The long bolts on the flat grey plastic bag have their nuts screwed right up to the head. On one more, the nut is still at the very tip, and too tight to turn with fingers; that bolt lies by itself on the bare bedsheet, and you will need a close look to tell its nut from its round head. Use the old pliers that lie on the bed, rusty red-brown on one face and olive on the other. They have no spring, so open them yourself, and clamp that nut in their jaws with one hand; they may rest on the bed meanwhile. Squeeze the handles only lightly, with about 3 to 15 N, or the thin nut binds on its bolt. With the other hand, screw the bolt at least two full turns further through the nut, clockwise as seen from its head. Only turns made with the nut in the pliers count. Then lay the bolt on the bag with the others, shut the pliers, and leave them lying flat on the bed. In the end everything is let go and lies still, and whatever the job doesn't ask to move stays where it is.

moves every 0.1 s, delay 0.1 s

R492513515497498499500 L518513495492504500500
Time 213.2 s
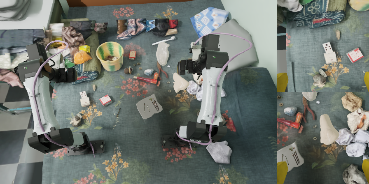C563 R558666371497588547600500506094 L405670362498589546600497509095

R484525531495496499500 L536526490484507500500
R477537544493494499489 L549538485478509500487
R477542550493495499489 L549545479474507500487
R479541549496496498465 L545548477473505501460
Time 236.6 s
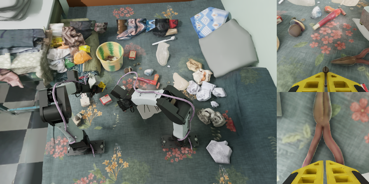C563 R475737357483594531584497554003 L445722380586540533538495407003

R498506497
R496505501
R496505502501500503500
R496507502
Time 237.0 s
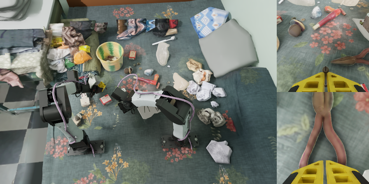C563 R476739355484594530584497554003 L445722380586540533538495407003

R496508502
R495506503
R495505503
R496505502
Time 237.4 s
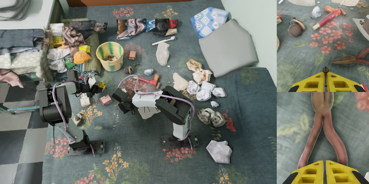C563 R476740355483593531584498554003 L445722380586540533538495407003

R497505502
R497505502
R497505501
R498505501
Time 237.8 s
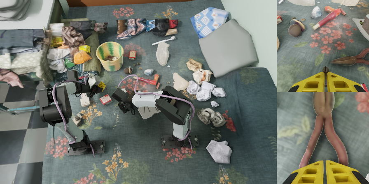C563 R475740356482593531584498554003 L445722380586540533538495407003

R499505501
R499504500
R499502500
hold
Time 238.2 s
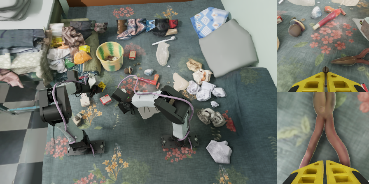C563 R475741356482593531584498554003 L445722380586540533538495407003

hold
hold
R499499500500500500512
R499499500500500500512
R500499500500500500514
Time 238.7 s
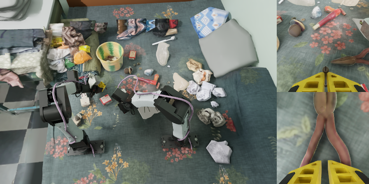C563 R475741356482593531584498554011 L445722380586540533538495407003

R501500500500500500508
R501500499500500499511
R502500498500500499507
R503500498499500499511
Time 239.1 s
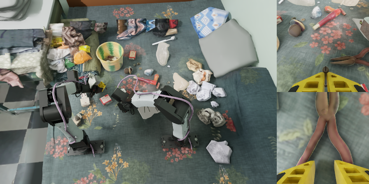C563 R474741356481593532584499554026 L445722380586540533538495407003

R504501499499500499508
R504501498499500498511
R504501497499500498508
R505497497499500498505
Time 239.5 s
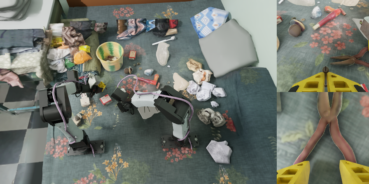C563 R473740356480593532584499555041 L445722380586540533538495407003

R506493498
R505485497
R504477498
R502476497506503503500
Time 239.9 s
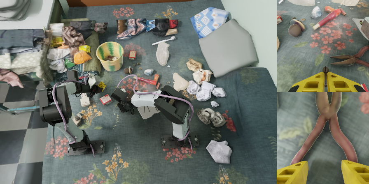C563 R475740355484594529584497555042 L445722380586540533538495407003

R499475498513506509500
R499480498517507512508
R498486500518507513508
R495487506519506514516 L507500502
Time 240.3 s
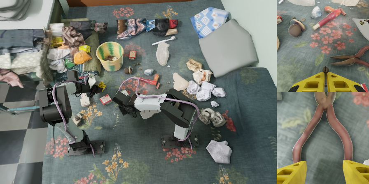C563 R477737352481591537585496553047 L445722380586540533538495407003

R491486510520505515512 L514501504
R489483511520504516517 L524505506
R487482511521503517511 L530507509500498501498
R487481511521503517517 L530511512501497502498
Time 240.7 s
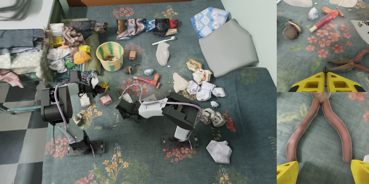C563 R479740350476583550586494551071 L452724379587540530535494407003

R487481510521503517512 L527513516502495502498
R488482510520503517517 L519513517502494501498
R489482509520503517512 L514515516501494501498
R489482510516503514506 L506511513501495501498
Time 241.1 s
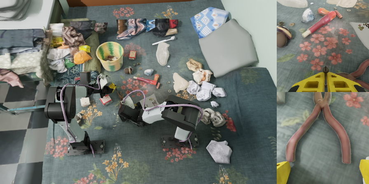C563 R479740350469573561586494550091 L460727380586540531536495407003

R489483510512502511500 L501506511502496501498
R490483509508502508500 L499503508502497501498
R493486507506502506500 L498505506500497501498
R496490505505502504500 L498506504
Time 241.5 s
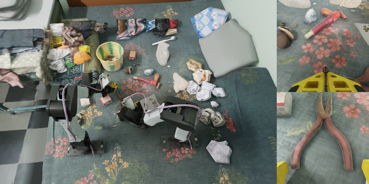C563 R477738352465565567587496549094 L462727383586539533538496407003

R496491505504501504500 L498506503
R497492503504501503500 L499506502
R498495502502501502500 L499504501
R500497501 L500502501
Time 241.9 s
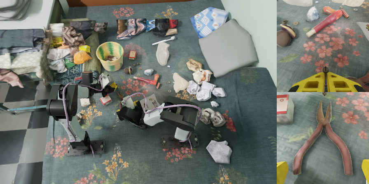C563 R476736353464562570588497548094 L461729383585540535540495408003

hold
hold
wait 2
R499501498 L502503499501501499498
R499503497500502500500 L503507498502501497498
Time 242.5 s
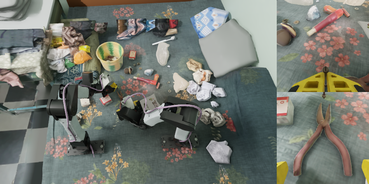C563 R476735353464561570588497548094 L461729384585540535540496408003

R499505497 L503509498
R499508498 L502508498
R500510500 L503501499502501498498
R500510500 L503498498502501498498
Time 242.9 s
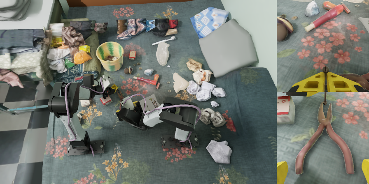C563 R476736352465561571588496547094 L461733383585540535540495409003

R500509500 L504498495
R500510500 L504498493
R500510500 L505498490
R500510499 L506498488
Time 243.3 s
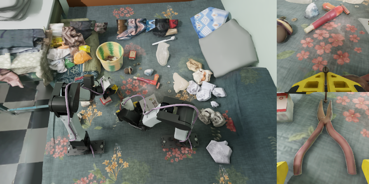C563 R475738352465561571588496547094 L462733382585538536540497408003

R501507499 L505498489
R501506499 L504498488
R501505500 L503499489
R501505500 L503499489
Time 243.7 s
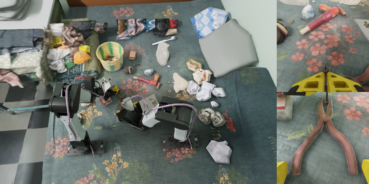C563 R475739352465561571588497547094 L464733379586537535539497408003

R501505500 L503499490
R501506499 L503500490
R501505499 L502500492
R501503500 L501500494
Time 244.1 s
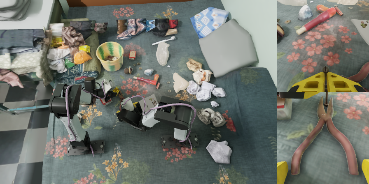C563 R476740352465561571589496546094 L465733378586537535539497408003

L500500495
L500500495
L500500495
L500500495
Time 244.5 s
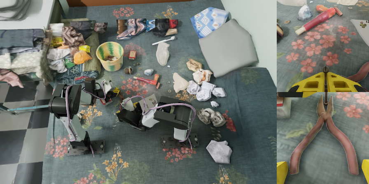C563 R476740352465561571589497546094 L465733377586537535539497408003

L500500496
hold
hold
hold
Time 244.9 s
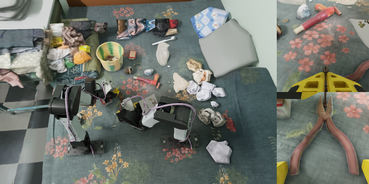C563 R476740352465561571589497546094 L465733376586538535539496408003

hold
hold
R500500499500500500495
R499501499500500500495
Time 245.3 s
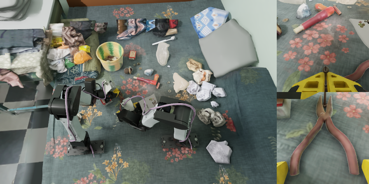C563 R476740352465561571589497546092 L465733376586538535539495408003

R499501499500500500495
R499500499500500500495
R499500500500500500495
R500500500500500500495
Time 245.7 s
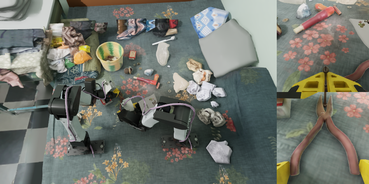C563 R475740352465561571589497546084 L465733376586538535539495408003

R500500500500500500495
R500500500500500500495
R500500500500500500495
R500500500500500500495
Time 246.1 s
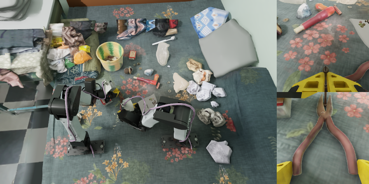C563 R475740352465561571589497546079 L465733376586538535540496408003

R500500500500500500495
R500500501500500500495
R500500501500500500495
R500500500500500500495
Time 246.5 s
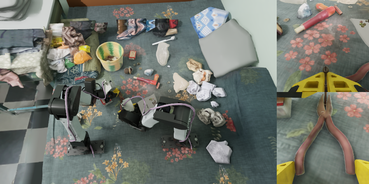C563 R475740352465561571589497546073 L465733377585538536540496408003

R499500499500500500495
R499500500500500500495
R500500500500500500495
R500500500500500500495
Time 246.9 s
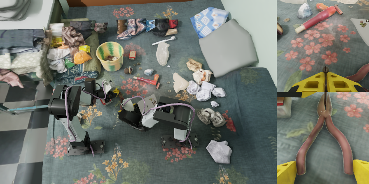C563 R475740352465561571589497546070 L464733377585538536540496408003

R499500500500500500509
hold
hold
hold
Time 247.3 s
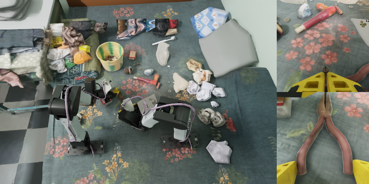C563 R475740352465561571589497546069 L464733377585538536540496408003

L501500499500501500534
L501500499500501500534
L500500500501500500523
L500497505504499501500
L499497507504499501500
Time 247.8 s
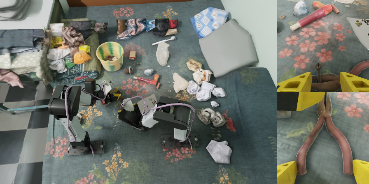C563 R475740352465561571589497546069 L465734374586539533539492408035

L499496507505499501500
L499496507504499501500
L499497506503499501500
L499496506497488510500
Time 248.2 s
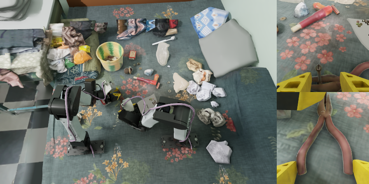C563 R475740352465561571589497546069 L465733375586538534539494408035

L499495506491477518500
L497493505486466522500
L491498504481458522500
L483511503475450520500
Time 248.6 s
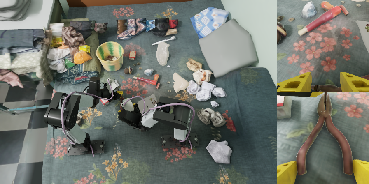C563 R475740352465561571589497546069 L469727376571552548556500417035

L478517503472446518500
L476514504472444516500
L474512500473443514500
L473511497473443511500
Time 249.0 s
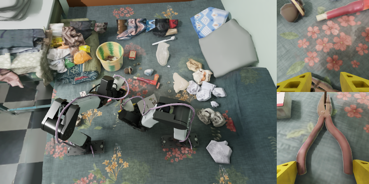C563 R475740352465561571589497546069 L469728378542570558584496445035

L472512496474443509500
L472514493474443507500
L473513490474443506500
L476511487475444503500
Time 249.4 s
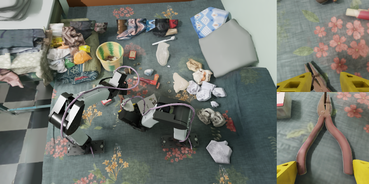C563 R475740352465561571589497546069 L468728379507586550600492499035

L477509486476445502500
L478509483478445500500
L479509481478446498500
L481509478478446496500
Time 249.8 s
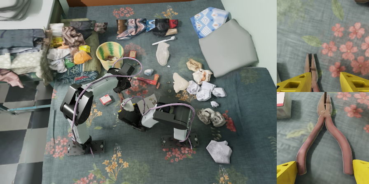C563 R475740352465561571589497546069 L468728381492594534587490548035

L481509478478446494500
L483509479480446492495
L484508480481447490495
L487508479482447489492
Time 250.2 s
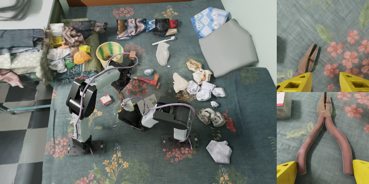C563 R475740352465561571589497546069 L468728380492598519558489581032

L489508480483447489495
L491509481485461493500
L492509481487476498500
L492509481488488501500
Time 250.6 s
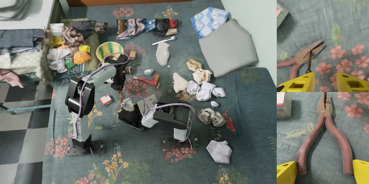C563 R475740352465561571589497546069 L467728381500600510517490598027

L492509481489493503500
L492509481489495503500
L491509481489497504500
L491508481489498504500
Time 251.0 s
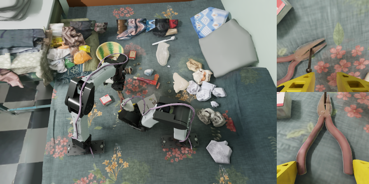C563 R475740352465561571589497546069 L467728380502600508510492599027

L491507485491499504500
L493501492496499503500
L495497499
L497496503
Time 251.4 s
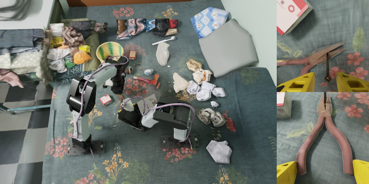C563 R475740352465561571589497546069 L465731374499600497508503600027

L498496504
L499496504
L500496504
L500496504
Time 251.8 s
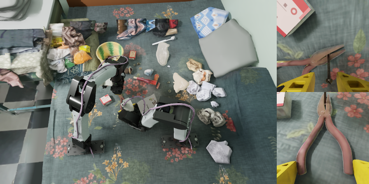C563 R475740352465561571589497546069 L465731375498600497508503600027

L500496503
L501497503
L501497503
L502497503
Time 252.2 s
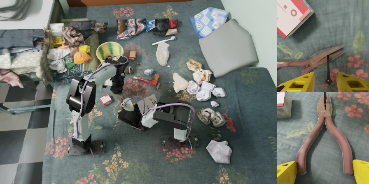C563 R475740352465561571589497546069 L465731375498600498508502600027

L502497503
L501497502
L501497502
L501497501
L501498501
hold
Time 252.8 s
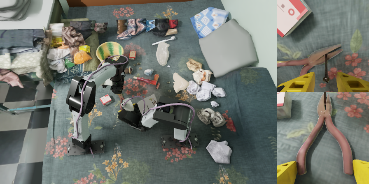C563 R475740352465561571589497546069 L465731376499600499508501600027

hold
hold
hold
L498500500500501499481
L496500500500501497481
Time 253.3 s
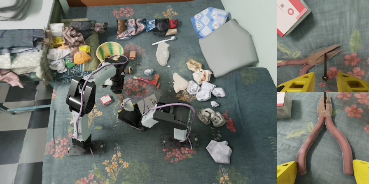C563 R475740352465561571589497546069 L465730376499600499508501600017

L497500500500500497483
L497500499500500498493
L497500499501500499494
L497500499501500499494
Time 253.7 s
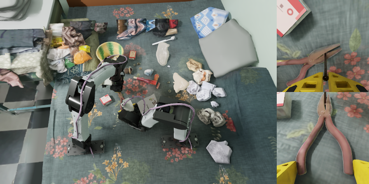C563 R475740352465561571589497546069 L465730376500600499508501600006

L497501499500500499494
L498501500501524500494
L498501500501548501494
L499501501502568502494
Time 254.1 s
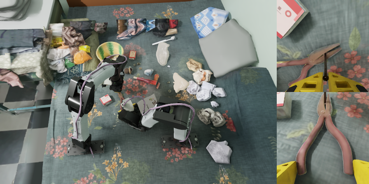C563 R475740352465561571589497546070 L465730376501600499524500597006

L499501501502578502494
L500501502502583502494
L501501502502586503494
L502501502501587503494
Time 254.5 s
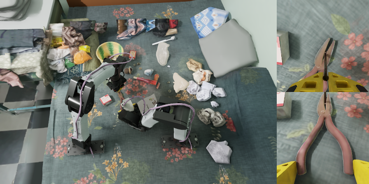C563 R475740352465561571589497546070 L464730375502600500578499563006

L503501503501588503494
L503502503501589502494
L503503503501589502494
L504504502501589502494
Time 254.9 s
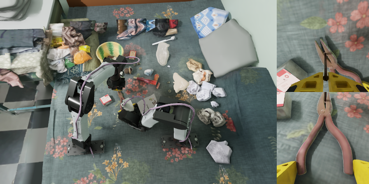C563 R475740352465561571589497546070 L463729375502600499597498476006

L505504502501589502494
L505504501501589502495
L506504501500590501494
L506505500500590501494
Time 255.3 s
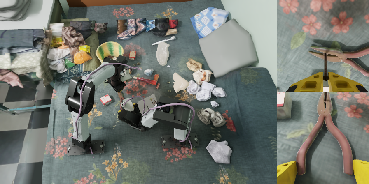C563 R475740352465561571589497546070 L462729376501600499557499418006

L506504499499590501494
L506505498499590501495
L506505497499590501494
L505505497499572500494
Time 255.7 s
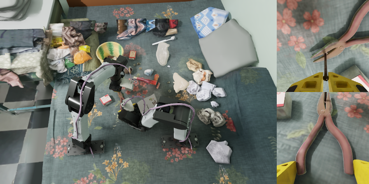C563 R475740352465561571589497546070 L462729377500600499467499406006

L505505497499554500494
L504505496498533500520
L505505496498520500520
L504504495498511500516
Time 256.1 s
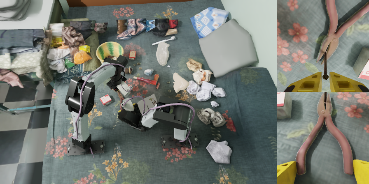C563 R475740352465561571589497546070 L463729378499600499431499427024

L505505495498506500500
L505505495498504500500
L505505495498503500500
L505505495498478499500
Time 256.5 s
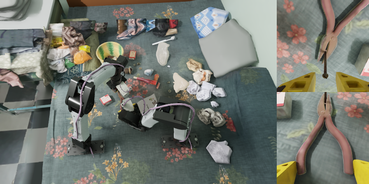C563 R475740352465561571589497546070 L463729378499600499428499430025

L504505496498453499500
L502505497498432499500
L502504498498421499500
L502504499498416499500
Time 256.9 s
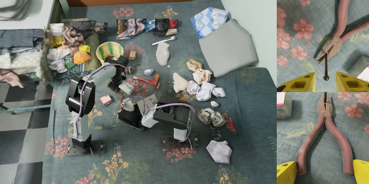C563 R475740352465561571589497546070 L463729377499600500469500405025

L502504499498413499500
L501504500498411499500
L501504500498411499500
L501504501498410499500
